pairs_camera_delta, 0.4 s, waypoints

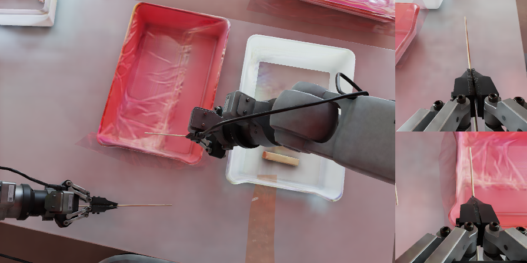R -16 11 880, -55 9 83, 21 -95 24, 2. L -177 157 932, 84 13 53, 1 96 -26, 2. Camera 1004, 0 -26 -97

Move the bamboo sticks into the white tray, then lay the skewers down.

R: position x=+39 y=+34 z=-17 rotation rx=+0.8 ry=-3.5 rz=+2.3 grip=-2 | L: position x=+2 y=+3 z=+7 rotation rx=+0.0 ry=+0.3 rz=+0.5 grip=-2
